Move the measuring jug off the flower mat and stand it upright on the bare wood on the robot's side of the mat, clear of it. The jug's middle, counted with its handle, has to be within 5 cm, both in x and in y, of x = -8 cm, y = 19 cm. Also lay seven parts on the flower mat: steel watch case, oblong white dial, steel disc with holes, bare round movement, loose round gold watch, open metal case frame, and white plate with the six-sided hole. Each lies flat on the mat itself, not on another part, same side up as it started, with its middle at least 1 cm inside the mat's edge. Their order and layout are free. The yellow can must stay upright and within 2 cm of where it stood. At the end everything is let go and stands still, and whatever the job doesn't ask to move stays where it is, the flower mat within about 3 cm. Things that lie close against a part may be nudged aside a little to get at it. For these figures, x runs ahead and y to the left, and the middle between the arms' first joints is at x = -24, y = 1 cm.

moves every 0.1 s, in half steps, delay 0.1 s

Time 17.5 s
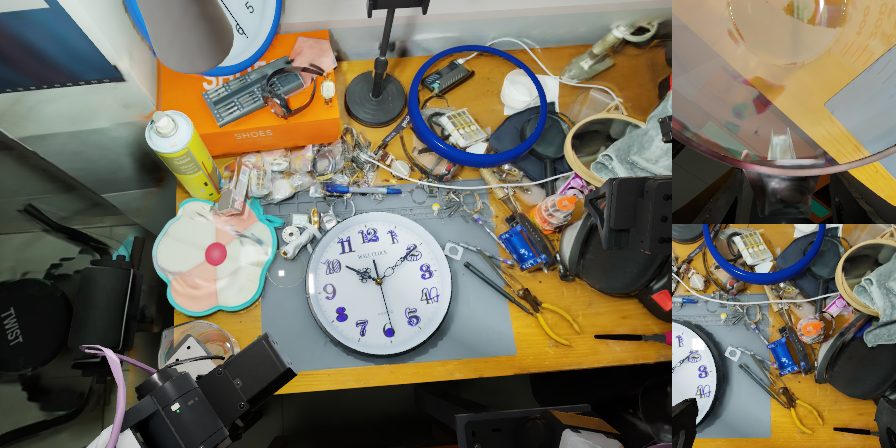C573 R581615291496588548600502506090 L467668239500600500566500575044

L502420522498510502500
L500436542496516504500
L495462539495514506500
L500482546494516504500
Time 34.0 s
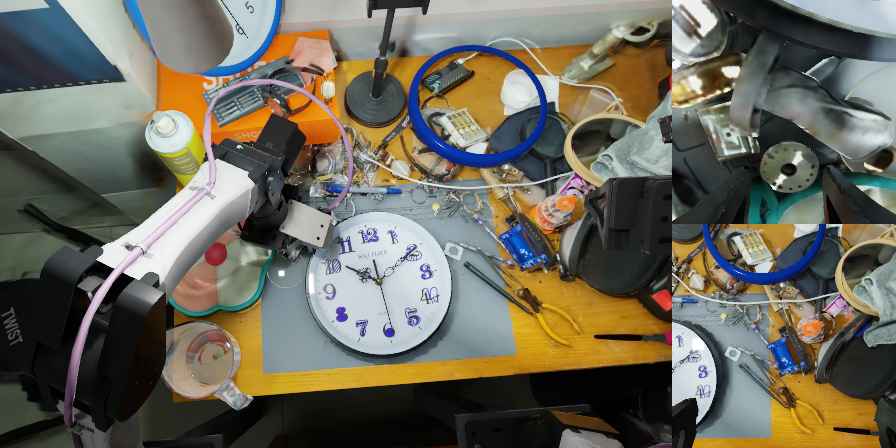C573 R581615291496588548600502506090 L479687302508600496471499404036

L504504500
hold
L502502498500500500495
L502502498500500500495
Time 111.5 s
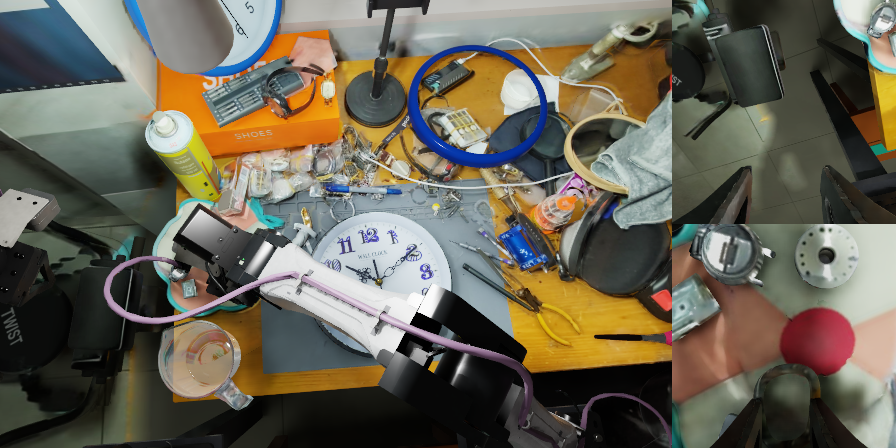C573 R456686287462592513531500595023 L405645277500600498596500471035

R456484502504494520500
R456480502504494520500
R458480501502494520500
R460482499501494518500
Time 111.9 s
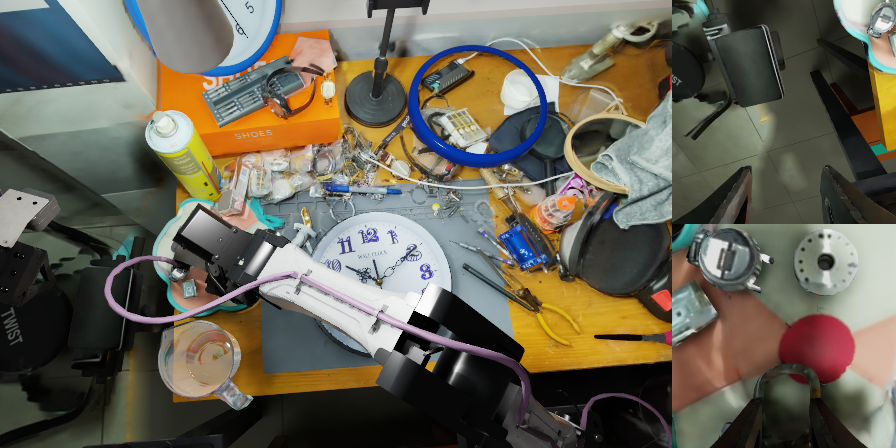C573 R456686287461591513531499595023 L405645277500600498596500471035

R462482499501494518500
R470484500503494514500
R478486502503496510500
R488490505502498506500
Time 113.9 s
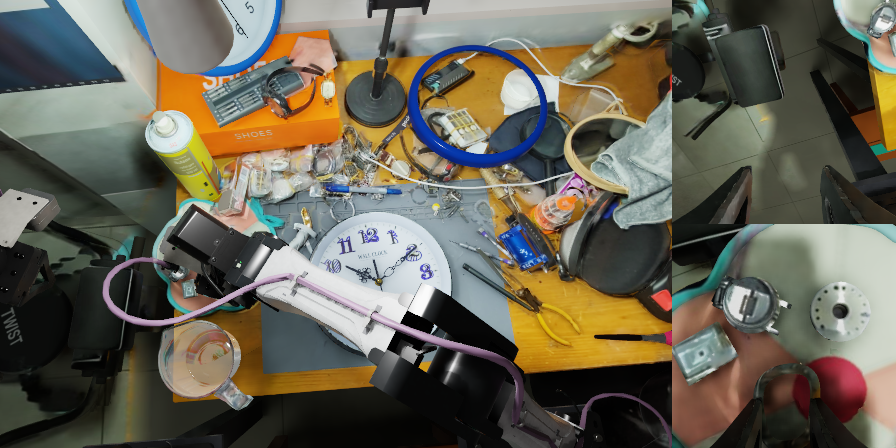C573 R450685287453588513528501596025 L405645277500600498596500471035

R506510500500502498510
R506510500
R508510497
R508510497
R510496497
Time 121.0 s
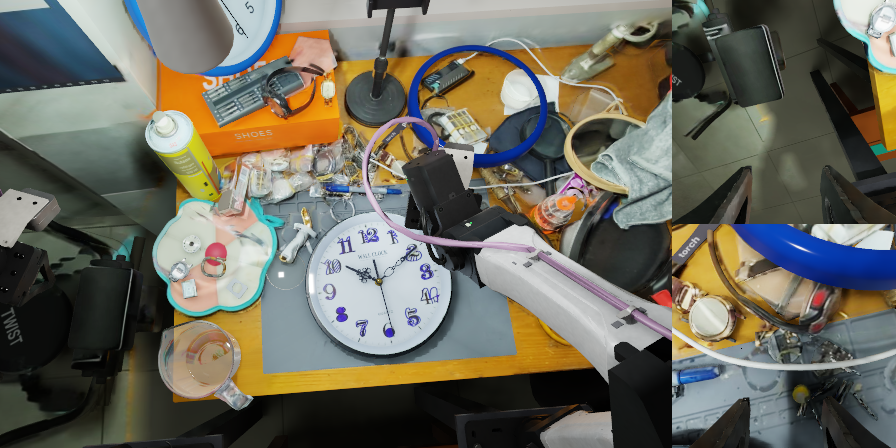C573 R543676315509583555599499484036 L405645277500600498596500471035

R502540526
R498542524498494500500
R494536525500492502500
R492532527500490504500
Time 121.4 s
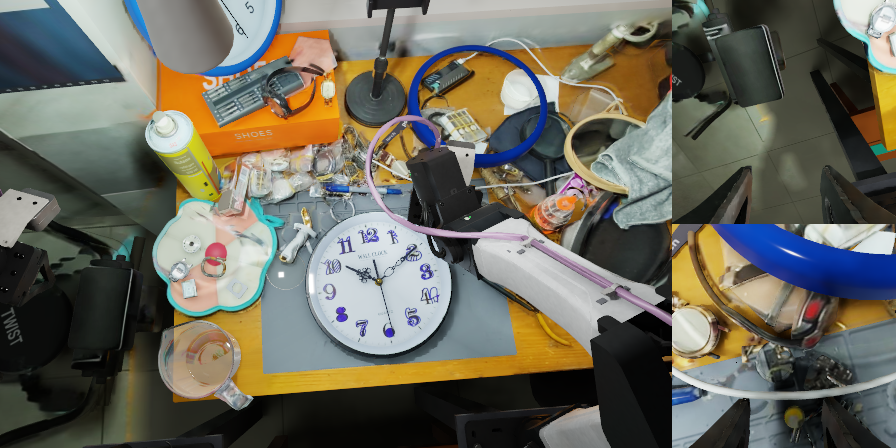C573 R545681318511583555599498483036 L405645277500600498596500471035

R490534525500490504500
R489530517498492504500
R487528515498492504500
R487524515498492504500
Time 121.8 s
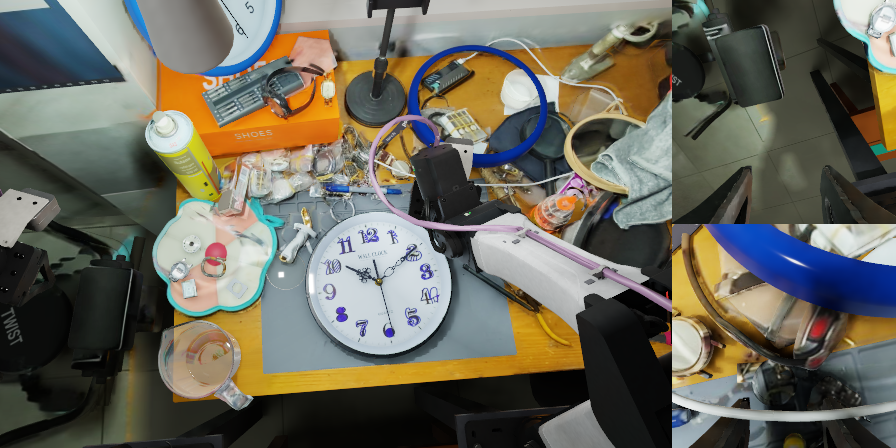C573 R545684321509583556599499486036 L405645277500600498596500471035

R489524513498494504500
R491524511
R489522513
R489524513
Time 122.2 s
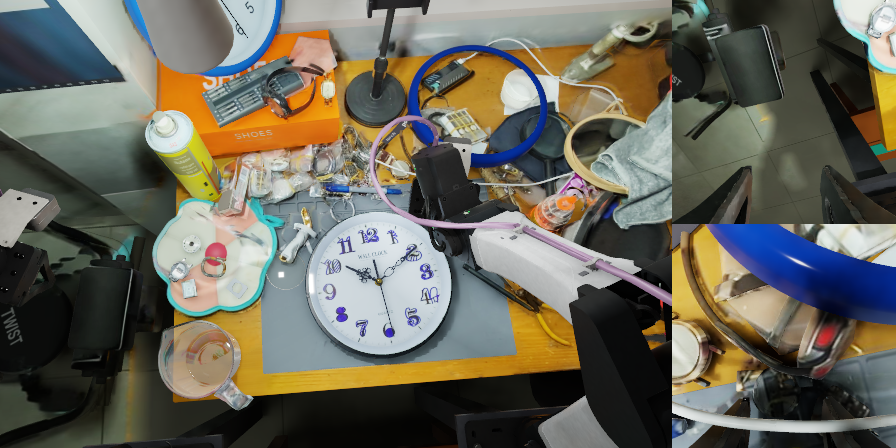C573 R545685322508582556599499487036 L405645277500600498596500471035

R491528513
R489522513
R489514511
R489510511
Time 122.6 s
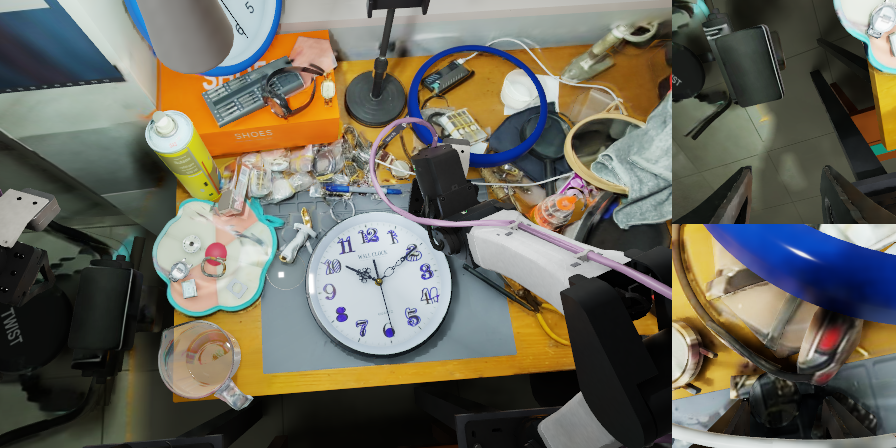C573 R545688322508583556599499487036 L405645277500600498596500471035

R489508509
R489508509
R489510509
R491508507
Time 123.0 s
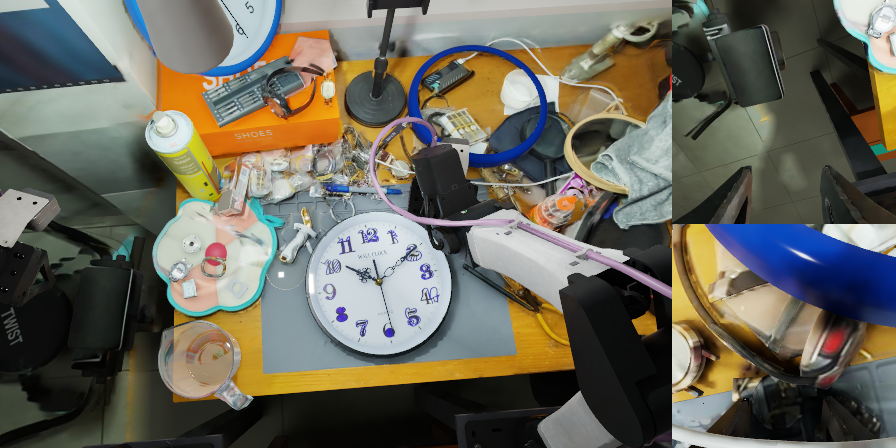C573 R545688323507583556599500488036 L405645277500600498596500471035

R494506502
R496504500
R498504498
R500504498
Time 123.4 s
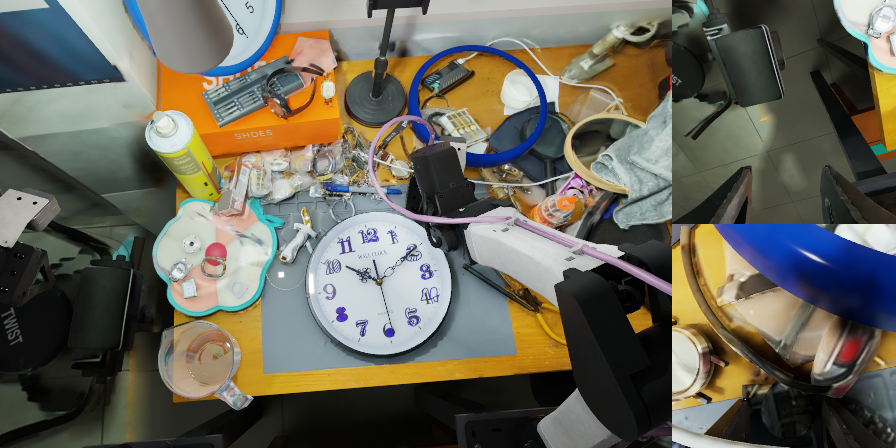C573 R544689324506583556599501489036 L405645277500600498596500471035

R502502498
R502504498
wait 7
R502502496
R502502496
R502502496
R502502496
R502502496
R502502498498500498495
R502502496498500498495
R502502498498500498491
R502502498498500498491
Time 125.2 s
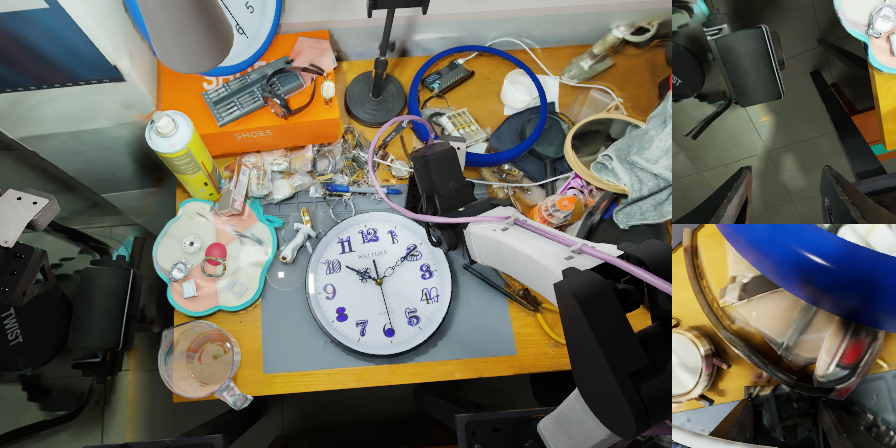C573 R544689324505583556599501489031 L405645277500600498596500471035

R502502496498500498491
R502502496498500498491
R502502496498500498495
R502502496498500498495
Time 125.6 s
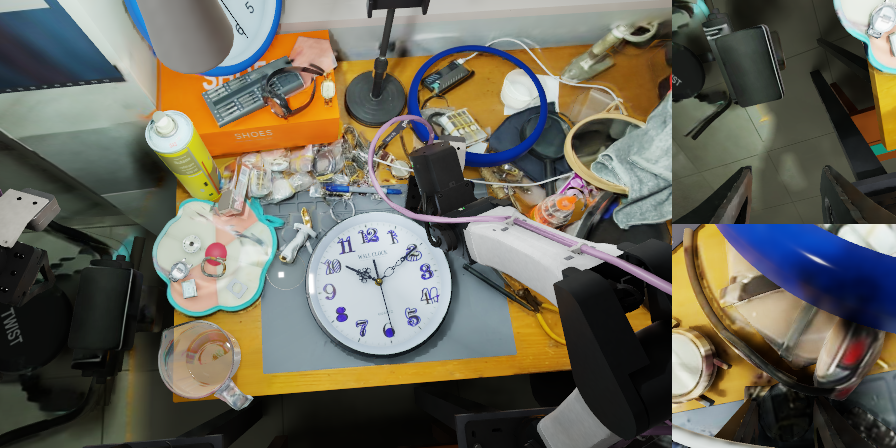C573 R544689324505583556599501489027 L405645277500600498596500471035

R502502496500500498495
R502502498500500498506
hold
hold
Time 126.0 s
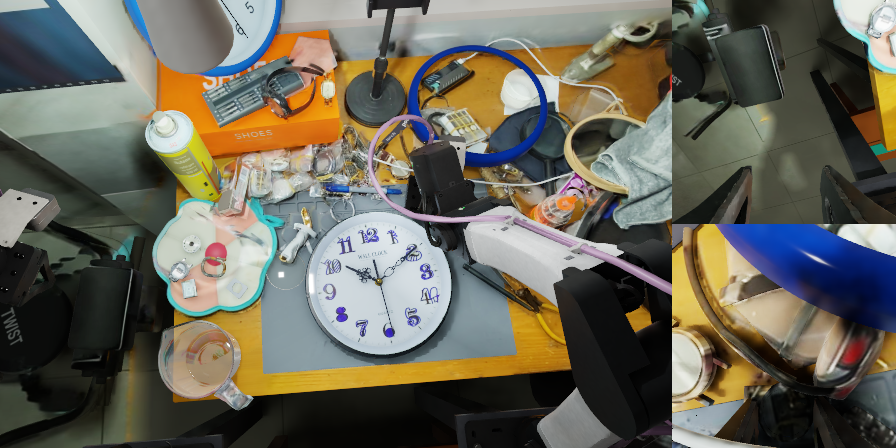C573 R544689324506583556599501489027 L405645277500600498596500471035

hold
hold
hold
hold
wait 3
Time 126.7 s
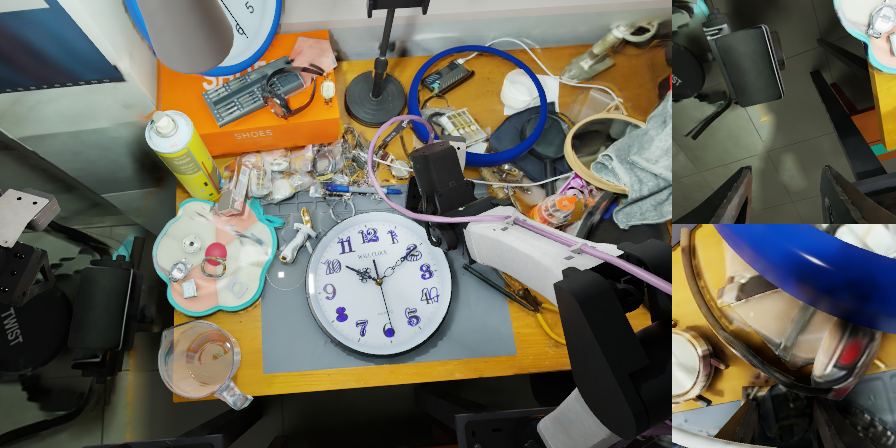C573 R544689324506583556599500489027 L405645277500600498596500471035

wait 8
R500498494
R499492492
R499488486
R500484480
R498476472
R493468466
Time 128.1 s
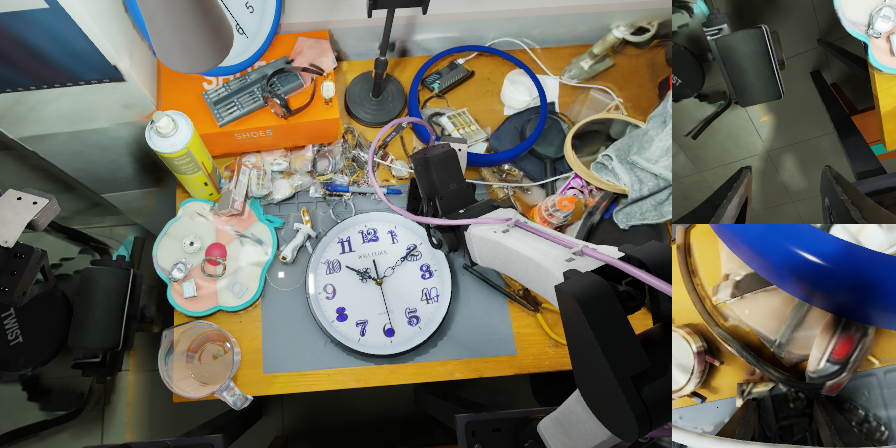C573 R545689323507583556599499488027 L405645277500600498596500471035

R489458465
R487450469
R486444475505502508500
R482440479507502509500
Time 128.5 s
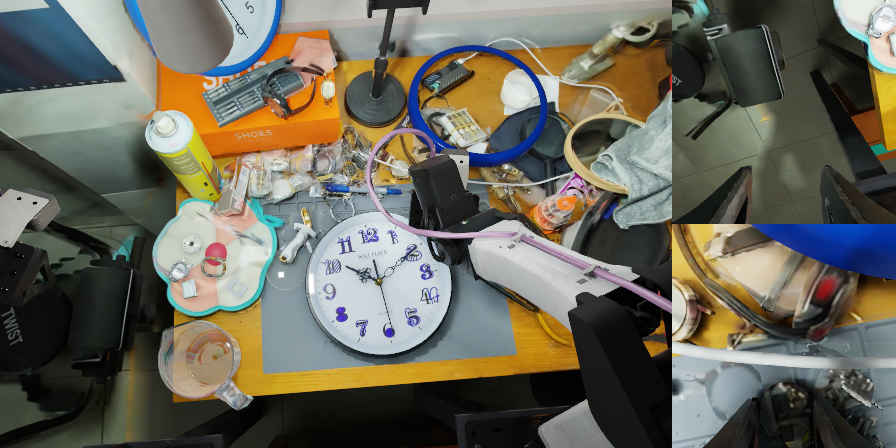C573 R545687316509585552599496489027 L405645277500600498596500471035

R481432486509500509500
R481424492511496509500
R472406500513488509500
R464394503513478511500
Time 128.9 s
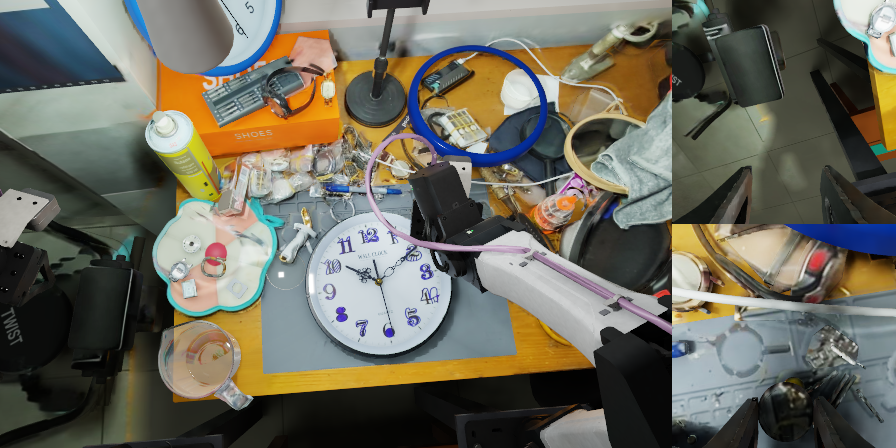C573 R545682311509586551599495491027 L405645277500600498596500471035

R434412500511472511500
R408428500511468511500
R388444499511466513500
R385452498511468513500
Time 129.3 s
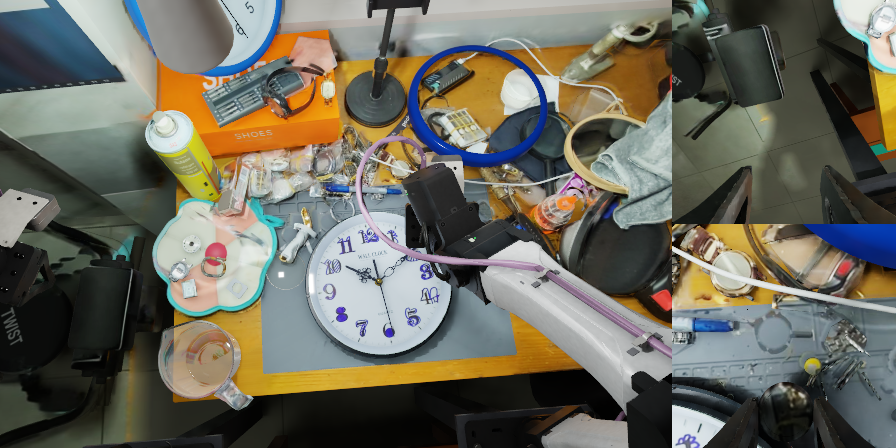C573 R538676308503586551600495503027 L405645277500600498596500471035

R388458499511472513500
R386462501511472513500
R412464507509480513500
R412462505509480515500
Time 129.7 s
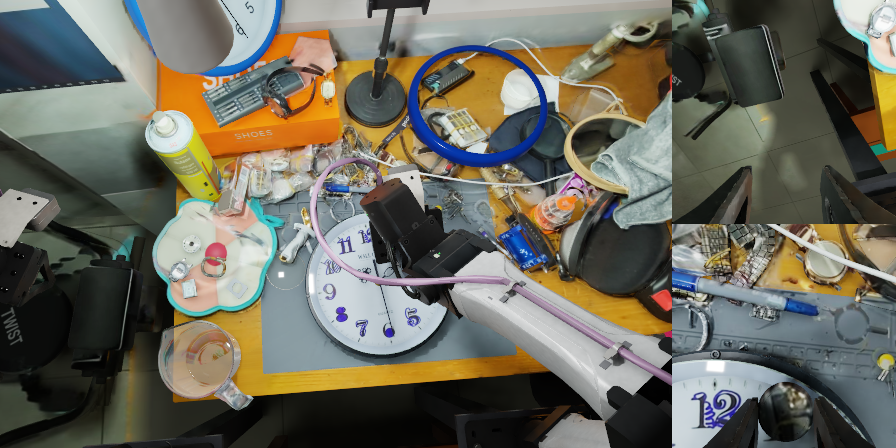C573 R524676304495586551598495518027 L405645277500600498596500471035

R404460504509478515500
R386462500509474515500
R402462502509478515500
R406462502507478515500
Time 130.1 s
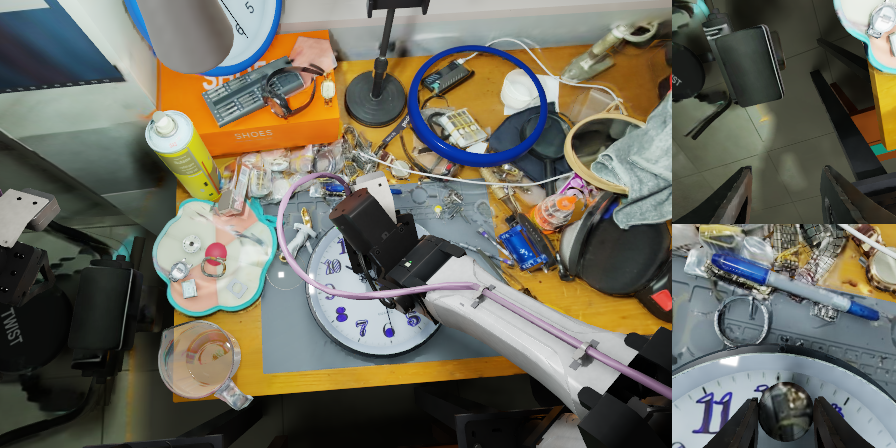C573 R514676301490586550596495529027 L405645277500600498596500471035

R402462500507478515500
R383462498507474517500
R402462498507478517500
R403462496507478517500
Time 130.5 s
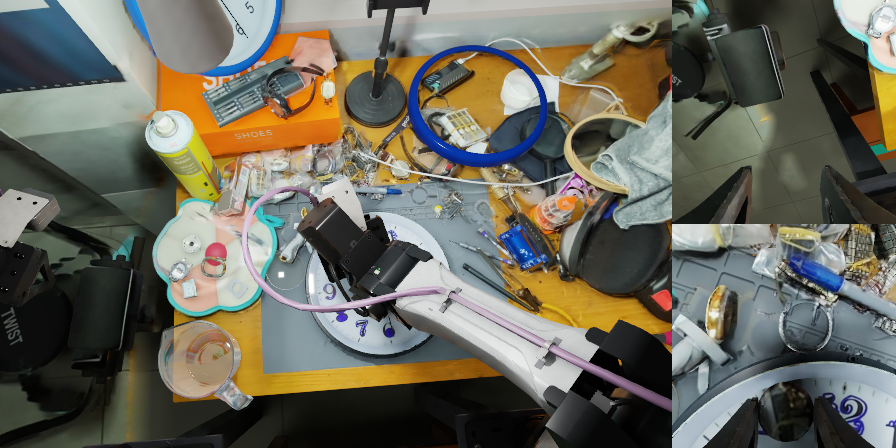C573 R503677299484586548592495539027 L405645277500600498596500471035

R399460496507476517500
R379460494507472517500
R397460495505476518500
R399460494505478518500
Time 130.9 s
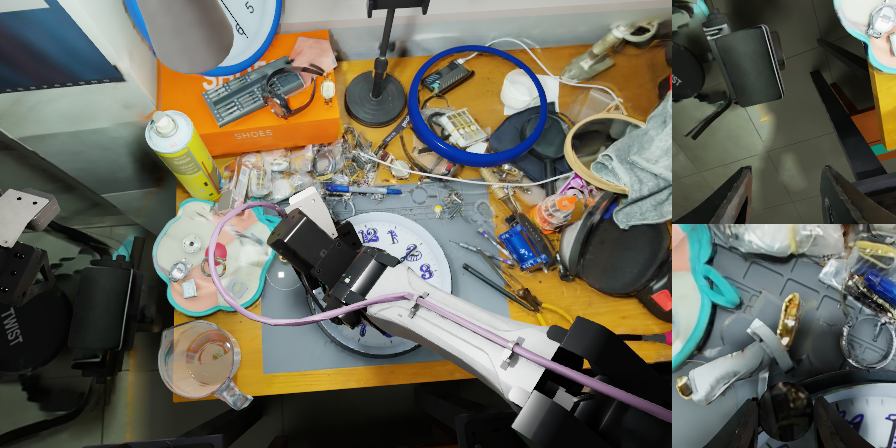C573 R492677296479586546587495549027 L405645277500600498596500471035

R399462492505478516500
R383464488505474516500
R401464488503478516500
R407472488503478516500
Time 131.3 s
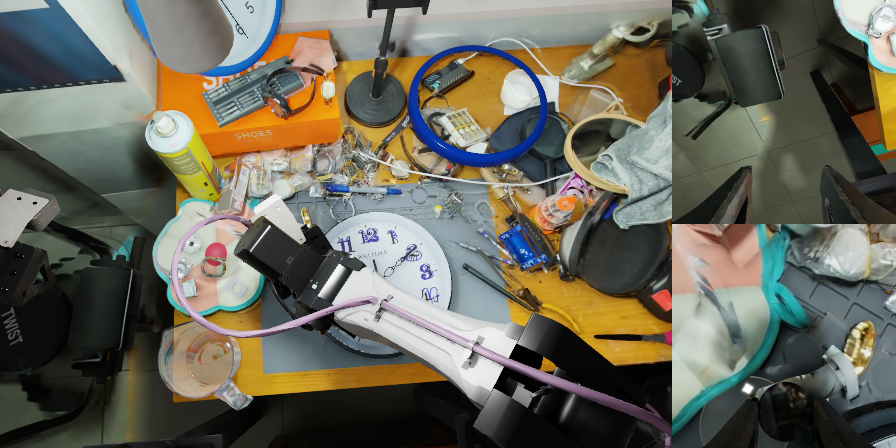C573 R480678293473586544581495558027 L405645277500600498596500471035

R413476489501480516500
R409482492503478516500
R419476489503480516500
R431476494503486518500
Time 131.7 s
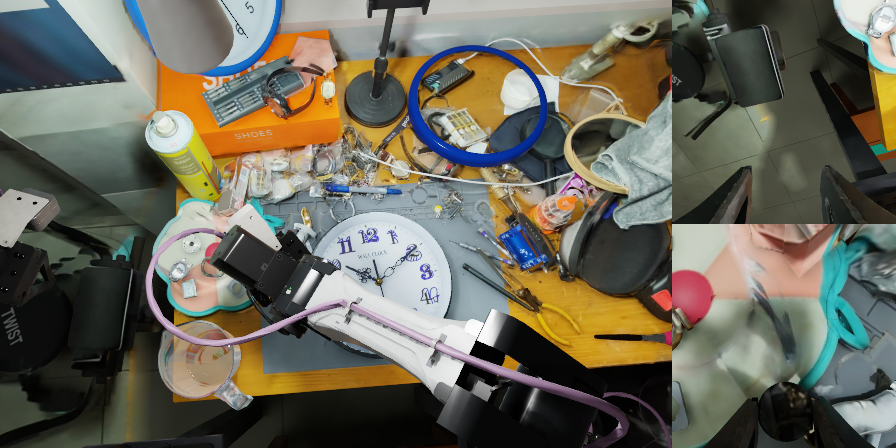C573 R472681291471587541576495565027 L405645277500600498596500471035

R436474501504492520500
R438476505504496520500
R436474503506496522500
R440468505506496522500
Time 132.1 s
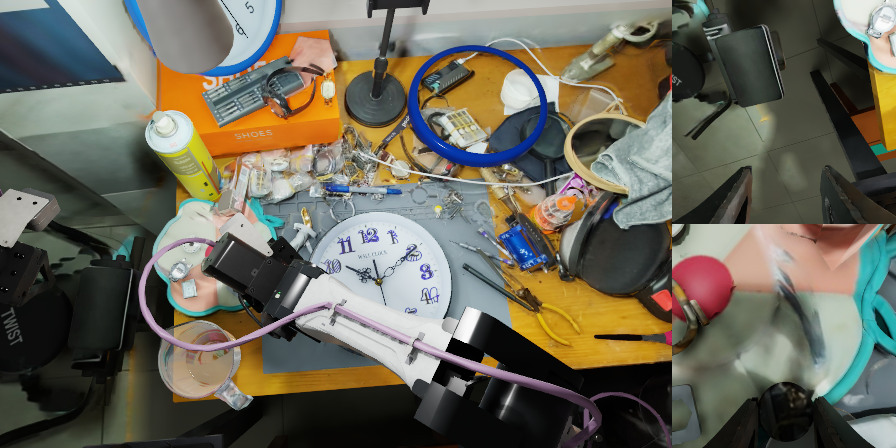C573 R470685289471588539574495567027 L405645277500600498596500471035

R442466507506498524500
R449468510506498524500
R449472510506498522500
R453476510506498520500
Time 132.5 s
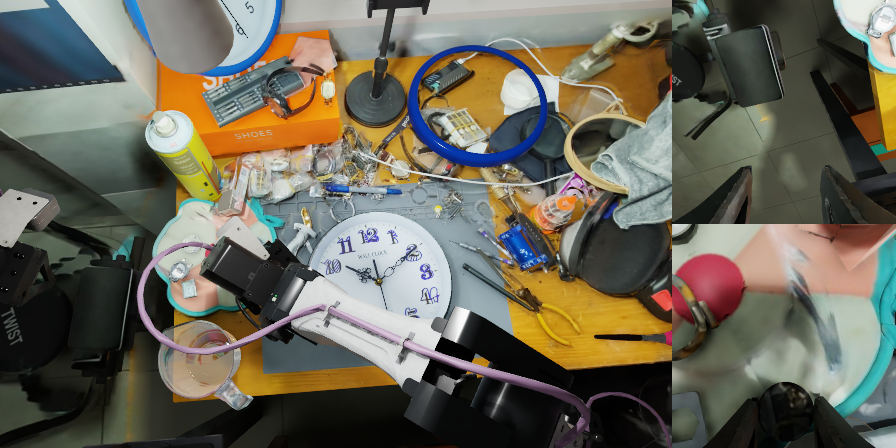C573 R468686289470587539573495568027 L405645277500600498596500471035

R454476508504498520500
R458476507503498518500
R460476505503498518500
R460476505503498518500
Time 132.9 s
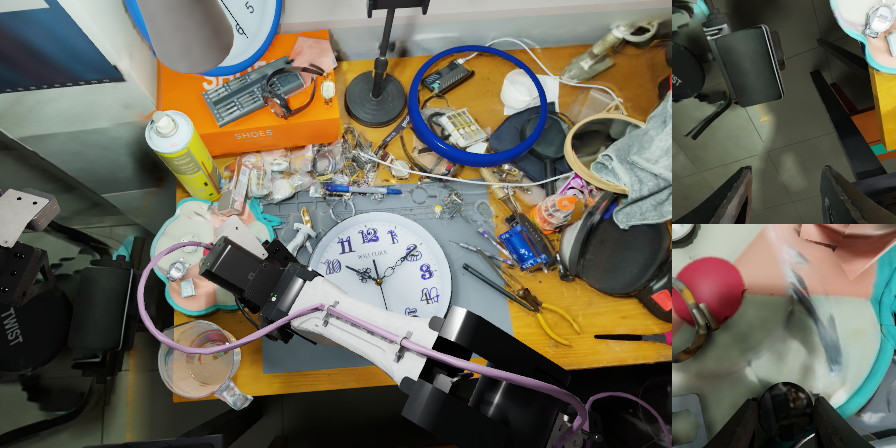C573 R467687289468586540573496568027 L405645277500600498596500471035

R462474505503498516500
R462476503501498516500
R466476503501498514500
R470476502501498514500
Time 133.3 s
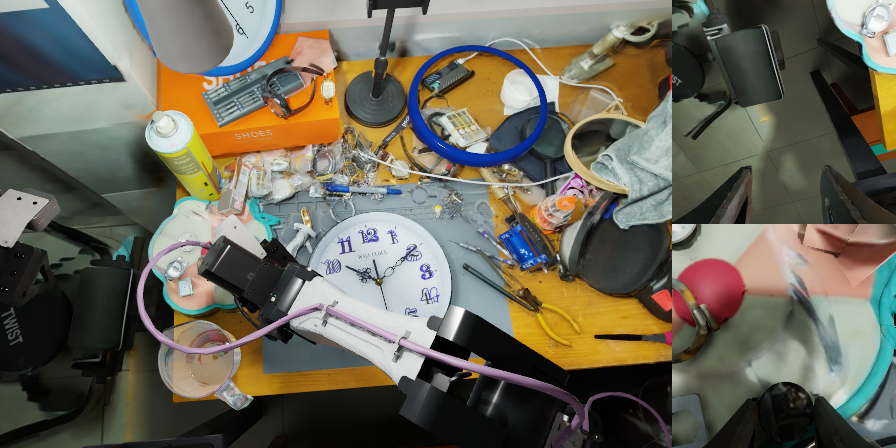C573 R466686290467585540573497568027 L405645277500600498596500471035

R478478502501500510500
R488484503500500506500
R494488504
R500492502
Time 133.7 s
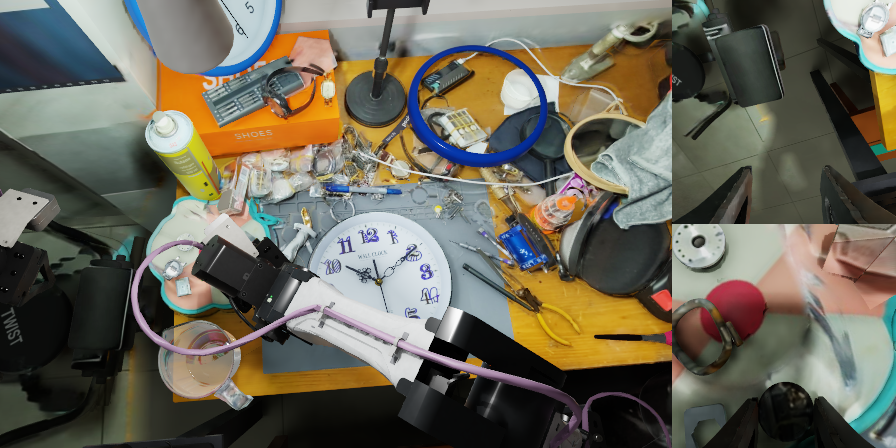C573 R462684290462584540572500569027 L405645277500600498596500471035

R504496502
R504496502
R504496502
R504498502
R504498502
R504498502
R504498502
R504498502
R504498500
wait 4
R502502500
R502506500
R502512502
R502516502
R500516500
R500516500
R500516500502500500514
